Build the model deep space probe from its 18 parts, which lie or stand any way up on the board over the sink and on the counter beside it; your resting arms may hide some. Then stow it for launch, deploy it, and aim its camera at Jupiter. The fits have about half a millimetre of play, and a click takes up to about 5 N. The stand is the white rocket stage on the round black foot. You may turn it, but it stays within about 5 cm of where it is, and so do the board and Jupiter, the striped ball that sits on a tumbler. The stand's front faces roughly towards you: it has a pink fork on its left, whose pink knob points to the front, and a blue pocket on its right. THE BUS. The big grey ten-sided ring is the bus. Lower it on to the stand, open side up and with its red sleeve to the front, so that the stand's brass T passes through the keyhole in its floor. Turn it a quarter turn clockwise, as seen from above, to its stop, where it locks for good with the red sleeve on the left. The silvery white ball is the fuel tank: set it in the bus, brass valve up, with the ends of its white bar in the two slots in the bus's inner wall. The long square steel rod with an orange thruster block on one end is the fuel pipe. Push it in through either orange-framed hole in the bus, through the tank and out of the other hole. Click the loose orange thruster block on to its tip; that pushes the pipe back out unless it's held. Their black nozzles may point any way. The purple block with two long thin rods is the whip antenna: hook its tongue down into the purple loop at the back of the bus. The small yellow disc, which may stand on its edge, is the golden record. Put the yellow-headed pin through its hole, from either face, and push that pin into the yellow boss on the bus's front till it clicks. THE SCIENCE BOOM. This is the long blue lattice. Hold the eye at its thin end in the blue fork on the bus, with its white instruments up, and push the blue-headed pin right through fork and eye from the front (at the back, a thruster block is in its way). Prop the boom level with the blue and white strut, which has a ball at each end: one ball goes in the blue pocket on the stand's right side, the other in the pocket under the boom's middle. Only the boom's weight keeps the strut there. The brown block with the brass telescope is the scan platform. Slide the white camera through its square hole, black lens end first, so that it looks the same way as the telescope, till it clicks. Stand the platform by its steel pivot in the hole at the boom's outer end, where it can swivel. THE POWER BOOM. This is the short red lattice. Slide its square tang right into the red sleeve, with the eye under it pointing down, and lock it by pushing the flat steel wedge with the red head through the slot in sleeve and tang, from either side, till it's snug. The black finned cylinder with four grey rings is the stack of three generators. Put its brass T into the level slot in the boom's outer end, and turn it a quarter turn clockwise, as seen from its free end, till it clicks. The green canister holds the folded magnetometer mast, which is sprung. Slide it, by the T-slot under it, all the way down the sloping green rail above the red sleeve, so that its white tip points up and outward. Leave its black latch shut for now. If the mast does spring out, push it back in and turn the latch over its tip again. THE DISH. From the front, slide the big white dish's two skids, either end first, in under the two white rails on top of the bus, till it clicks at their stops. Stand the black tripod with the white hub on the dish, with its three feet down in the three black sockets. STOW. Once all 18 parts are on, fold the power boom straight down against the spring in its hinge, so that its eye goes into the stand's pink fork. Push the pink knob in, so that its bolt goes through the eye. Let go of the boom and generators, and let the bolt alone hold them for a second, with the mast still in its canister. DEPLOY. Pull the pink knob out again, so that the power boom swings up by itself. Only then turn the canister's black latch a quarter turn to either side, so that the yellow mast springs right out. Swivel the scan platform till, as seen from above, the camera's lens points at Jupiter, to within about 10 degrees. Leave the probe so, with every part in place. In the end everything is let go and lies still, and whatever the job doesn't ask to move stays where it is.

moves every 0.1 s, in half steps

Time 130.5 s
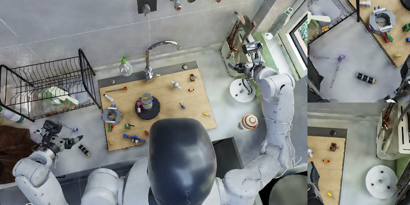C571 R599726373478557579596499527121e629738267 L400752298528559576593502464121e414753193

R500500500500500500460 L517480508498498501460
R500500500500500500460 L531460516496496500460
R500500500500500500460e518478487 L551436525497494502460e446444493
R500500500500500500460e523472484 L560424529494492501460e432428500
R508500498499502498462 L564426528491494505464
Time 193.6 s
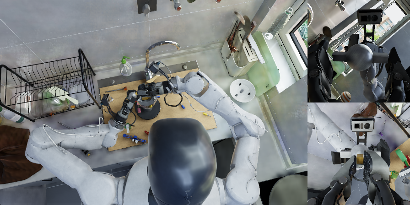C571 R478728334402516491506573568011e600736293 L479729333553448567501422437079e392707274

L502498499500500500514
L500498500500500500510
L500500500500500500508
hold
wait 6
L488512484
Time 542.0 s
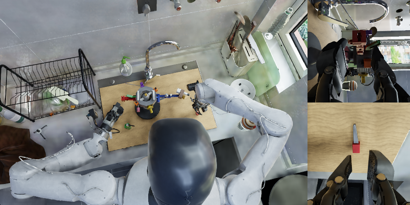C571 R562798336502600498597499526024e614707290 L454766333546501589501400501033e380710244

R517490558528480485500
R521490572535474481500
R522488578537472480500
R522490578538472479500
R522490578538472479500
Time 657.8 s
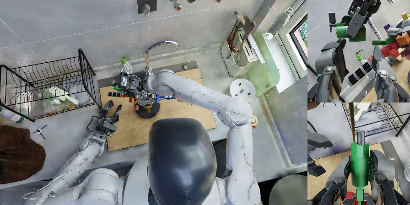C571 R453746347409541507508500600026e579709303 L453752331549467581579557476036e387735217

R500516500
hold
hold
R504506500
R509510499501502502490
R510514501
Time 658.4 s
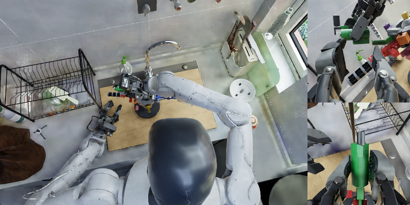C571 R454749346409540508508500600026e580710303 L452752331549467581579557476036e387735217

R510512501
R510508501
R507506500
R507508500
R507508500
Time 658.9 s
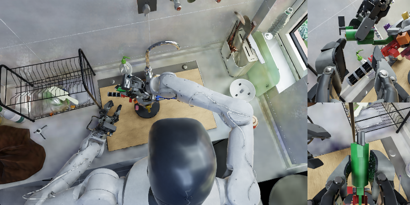C571 R456751346409540508509500600026e581711303 L452752331549467581579557476036e387735217

R507508500
R504506500
R503504501
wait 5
R506504499
R512508497501502497490
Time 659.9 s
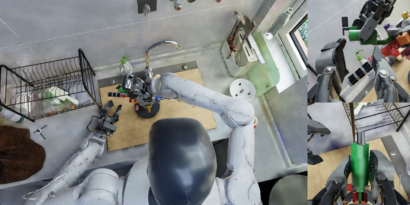C571 R457752346409540508509500600026e583711303 L452752331549467581579557476036e387735217

R515512498
R513510499
R509506499
R509506499501498497490
R511508498
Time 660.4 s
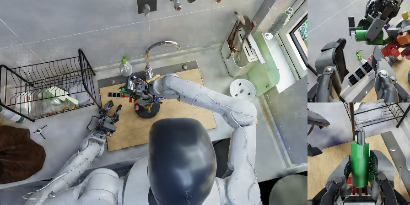C571 R460754346409542508509500600026e585712302 L452752331549467581579557476036e387735217

R509508499500500496490
R509508499
R510508501
R511508503
R508508502
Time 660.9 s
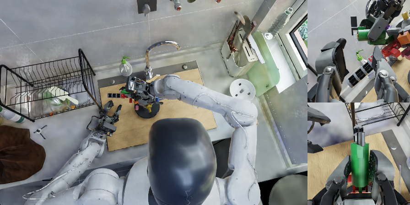C571 R461755345410542508509500600026e586711302 L452752331549467581579557476036e387735217

R507506503
R505506504
R505504504
R504504502
R504502502
hold
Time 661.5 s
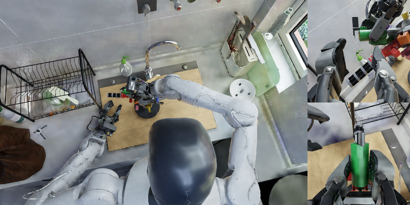C571 R462755346410543508509500600026e586711302 L452752331549467581579557476036e387735217

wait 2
R503504501501498497490
R504504500500496496490
R504504500
R504502502
hold
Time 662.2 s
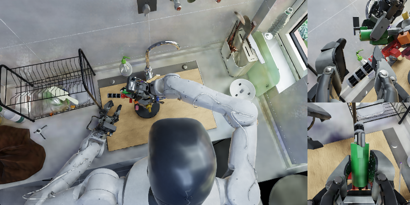C571 R462755345411544507507500600026e586711302 L452752331549467581579557476036e387735217

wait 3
R501502502500502500514
R501502502500502500509
R500500500500500500507
R496498498
R496498498
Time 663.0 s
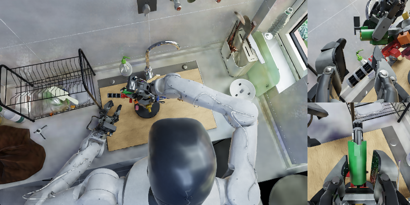C571 R463756346411545507508500600034e586711302 L452752331549467581579557476036e387735217

R495498496
R494498494
R495498496
R495498496
R497498495
R497498495
R496498498
R497498499
hold
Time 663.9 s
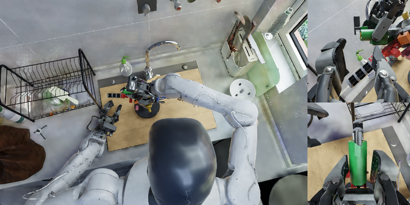C571 R463756346411545507508500600034e586711302 L452752331549467581579557476036e387735217

R498498497
R498498497
R496498498
R496498498
R496498498
R512490497
R527482495
R542474495
R546468495
R529478498
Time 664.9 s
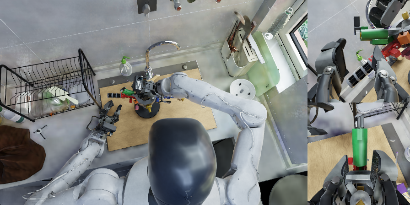C571 R471752345411545507508500600034e593709300 L452752331549467581579557476036e387735217

R510488501
R498496497
R497496495
R498496497
R499496498
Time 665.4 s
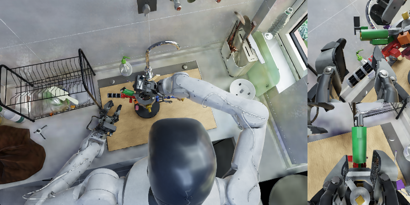C571 R471752345411545507508500600034e594708300 L452752331549467581579557476036e387735217

R497496499
R497496499
R497496499
R497496499
R497496499
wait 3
R521484499500500500495
R543468497500500500495
R572448498
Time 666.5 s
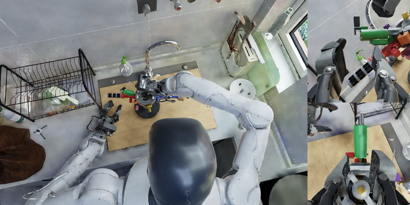C571 R476747344411545506507500600030e599706298 L452752331549467581579557476036e387735217

R588438495500504500500
R606448496501512497500
R616462494501518494500
R622484493500528493500e599506427
R624502492499534491500e595516418
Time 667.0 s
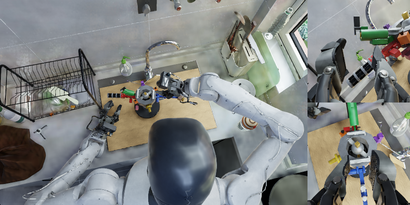C571 R503738342415549520523500597030e620703284 L452752331549467581579557476036e387735217

R625514486498536489500
R625516486500538488500
R624516484500538488500
R623516485498538489500
R621522491498538492500
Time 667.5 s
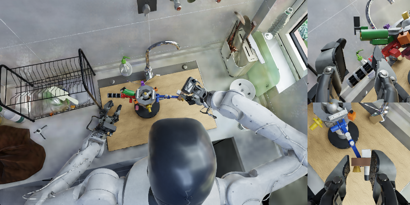C571 R534742339431557546554497584030e637706261 L452752331549467581579557476036e387735217

R622530495498538492500e539532408
R618544505497538495500
R612552511494538499500
R610560514493538500500
R608564518493538500500
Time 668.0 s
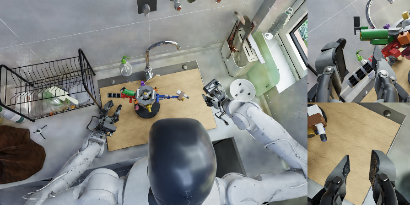C571 R562753342452560564579498561030e643712243 L452752331549467581579557476036e387735217

R606566519493538500500
R608566518493538500500
R608566518493536500500
R608566518493536500500
R608566518492538498500
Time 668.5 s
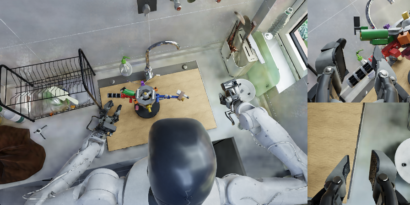C571 R589768348475563573595500532030e644714236 L452752331549467581579557476036e387735217

R607566517492538498500
R607566517493536500500
R607566517493536500500
R602566517493536500500
R597564516493534500500
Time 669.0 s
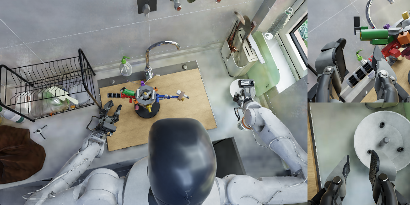C571 R616783354500567574600501499030e644715238 L452752331549467581579557476036e387735217

R581554513493528500500
R567544510494524499500
R534526505496512498500
R509514499
R499504498
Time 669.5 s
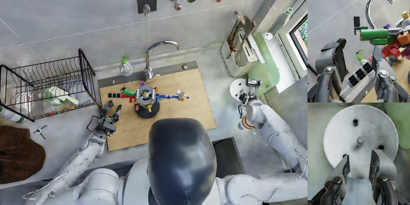C571 R627790356510569572599500486030e643715243 L452752331549467581579557476036e387735217

R502504496
R501504497
R501504497
R501504497
R501504497
R501504497
R501502497
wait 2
R503520517
R506538536
R504542540
R501538537
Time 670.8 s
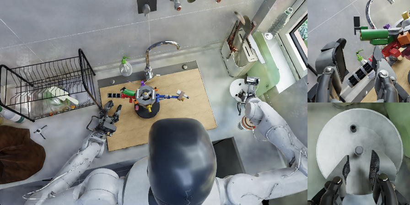C571 R628796362510569571599500486030e642716249 L452752331549467581579557476036e387735217

R502528527
R502520518
R499510510
R498504504
hold
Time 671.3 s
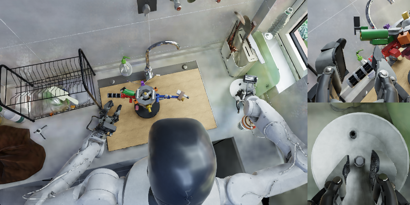C571 R628800365510570571599500486030e640717254 L452752331549467581579557476036e387735217

hold
R500500500501500502470
R500500500501500502470
R502502499500502500483
R502502499500502500484
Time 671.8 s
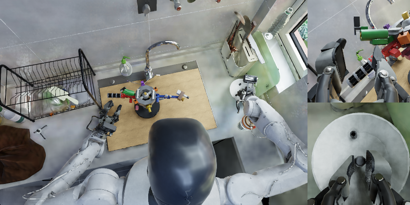C571 R628800365510569572599500486016e641717253 L452752331549467581579557476036e387735217

R502500499500500500484
R499500498500500500484
R499502498
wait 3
R501488497
R499474498
R501454502
R501440506
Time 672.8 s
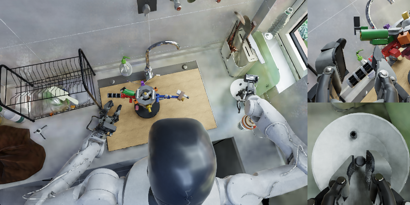C571 R628795364510570571599500486016e641716252 L452752331549467581579557476036e387735217

R502456508
R501478506
R502492503
R502494503
R502494503
R502494503
R502494503
R502494503
R502494503
R501496502
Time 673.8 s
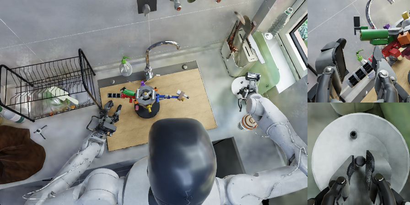C571 R628791365510569571599500486016e642715250 L452752331549467581579557476036e387735217

hold
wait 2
R500474493 L519508486504502507500
R499450487 L537514472507504512500
R495418480 L557522460511506517500
R490400473503498501490 L568526451514508522500
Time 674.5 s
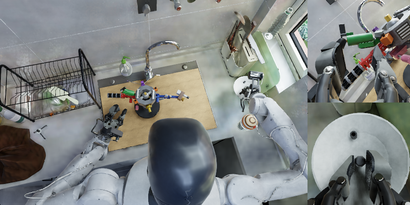C571 R627780361510570571599500486016e643714245 L461755325555468577571567478036e388736216

R471398468503492501490 L573528448512508523500
R455408465502488499490 L573528448512508523500
R426428464502480499490 L562522455512506519500
R409442462502474499490 L551518464509506515500
R398454460502472499490 L528508480504504507500
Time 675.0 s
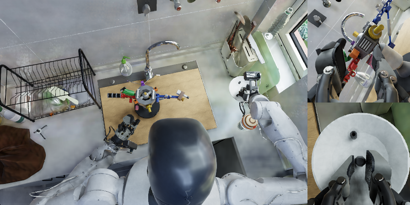C571 R614763352501570571600499500016e644713236 L475761314564471571556581482036e390739215

R395456459503472498490 L509500495
R392460458501470497490
R392460458501468497490
R391458461501468497490
R390458460501470497490
